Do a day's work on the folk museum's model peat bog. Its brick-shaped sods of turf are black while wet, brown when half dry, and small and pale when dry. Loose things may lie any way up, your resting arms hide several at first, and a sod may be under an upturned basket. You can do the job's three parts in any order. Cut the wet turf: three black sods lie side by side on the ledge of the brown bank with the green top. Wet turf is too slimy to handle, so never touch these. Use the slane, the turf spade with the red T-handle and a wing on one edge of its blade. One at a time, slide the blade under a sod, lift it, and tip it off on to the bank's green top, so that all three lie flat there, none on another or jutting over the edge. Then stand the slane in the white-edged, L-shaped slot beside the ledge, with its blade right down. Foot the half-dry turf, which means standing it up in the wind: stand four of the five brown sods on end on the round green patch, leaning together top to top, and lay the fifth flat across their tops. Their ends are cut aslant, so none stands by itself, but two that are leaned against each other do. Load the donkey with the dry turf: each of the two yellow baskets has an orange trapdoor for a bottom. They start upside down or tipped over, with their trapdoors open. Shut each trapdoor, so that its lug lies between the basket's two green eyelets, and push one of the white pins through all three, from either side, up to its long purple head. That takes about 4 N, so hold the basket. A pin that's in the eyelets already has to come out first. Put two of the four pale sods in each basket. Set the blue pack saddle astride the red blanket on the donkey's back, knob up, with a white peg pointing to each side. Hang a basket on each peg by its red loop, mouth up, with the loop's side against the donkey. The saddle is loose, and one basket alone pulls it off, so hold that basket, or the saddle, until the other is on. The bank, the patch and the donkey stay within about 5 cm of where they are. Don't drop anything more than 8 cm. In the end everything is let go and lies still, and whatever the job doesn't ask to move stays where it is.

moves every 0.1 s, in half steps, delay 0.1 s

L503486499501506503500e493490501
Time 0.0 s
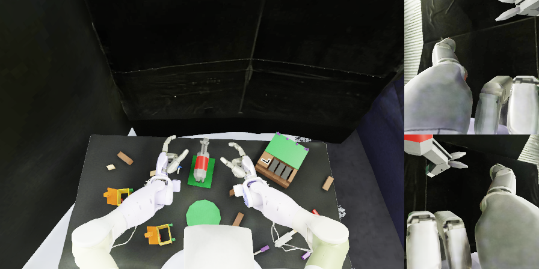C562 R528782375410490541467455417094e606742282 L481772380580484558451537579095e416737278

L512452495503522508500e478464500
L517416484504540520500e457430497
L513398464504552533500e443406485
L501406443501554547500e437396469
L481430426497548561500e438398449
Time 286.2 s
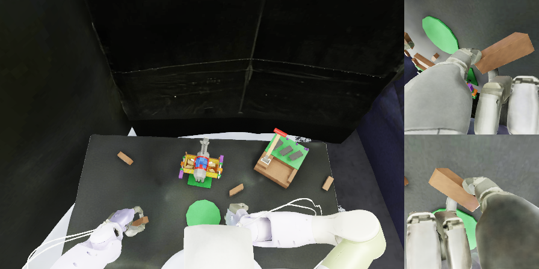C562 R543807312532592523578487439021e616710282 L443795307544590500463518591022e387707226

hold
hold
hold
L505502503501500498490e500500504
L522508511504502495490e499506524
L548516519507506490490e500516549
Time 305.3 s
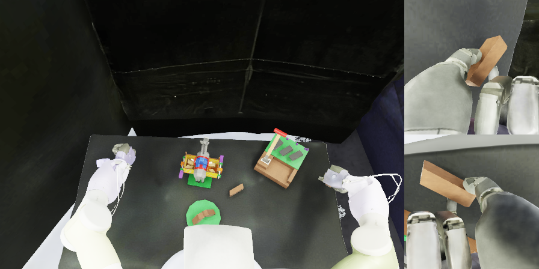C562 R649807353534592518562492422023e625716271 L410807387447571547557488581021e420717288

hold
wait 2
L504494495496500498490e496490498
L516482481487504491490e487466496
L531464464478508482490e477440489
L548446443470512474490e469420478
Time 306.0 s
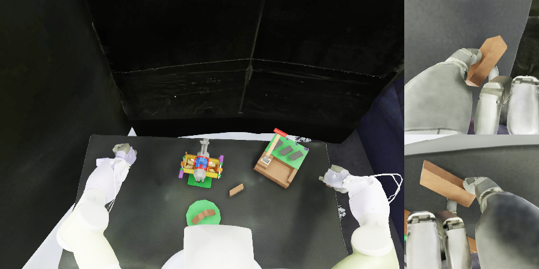C562 R649807353534592518562492422023e625716271 L413804384452576543558492581021e418712286

L565436423466516470490e463412466
L574428409467518468490e465416458
L574430407471520468490e468428456
L563440422477518473490e475448461
L540462451486512484490e484470474
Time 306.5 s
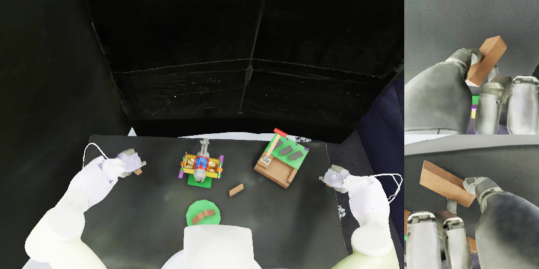C562 R649807353534592518562492422023e625716271 L431789361481596522570497572021e410693278

L515484483496504494490e494488490
L504496497
hold
hold
hold
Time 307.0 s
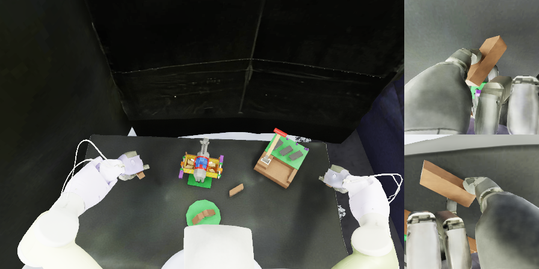C562 R649807353534592518562492422023e625716271 L434785357486597519572497569021e409690276

L517508497496502498490e504506506
L563532486488508492490e514522522
L621560468478514485490e527542540
L665578445470518479490e538562550
L691584424465520472490e544580551
L698576406462520468490e546590543
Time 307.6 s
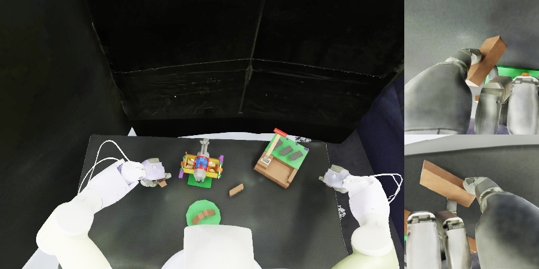C562 R649807353534592518562492422023e625716271 L463798349501600503579497562021e414699283

L683558400462518468490e543588530
L644536415469512472490e535572519
L585520444482506482490e522544509
L532508476492504494490e510518503
L506500496
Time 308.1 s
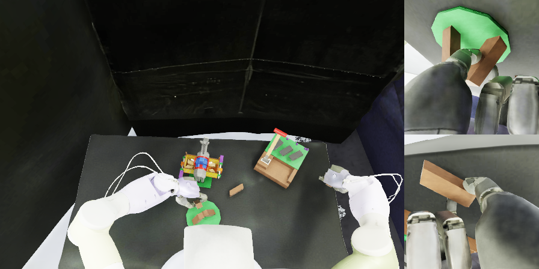C562 R649807353534592518562492422023e625716271 L499809330522595477584493554021e423717289

hold
hold
hold
L502504496500498500490
L503506495
L500506496502496501490
